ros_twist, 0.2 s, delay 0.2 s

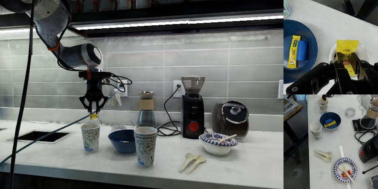R 440 321 164, -15 -43 -89, -95 31 1, 21. Camera 250 -418 325, 51 85 -9, 86 -52 -1

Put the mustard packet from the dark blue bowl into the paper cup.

twist: {linear: {x: -0.024, y: 0.008, z: -0.005}, angular: {x: -0.04, y: 0.00, z: -0.03}}
gripper: {position: 0.000}
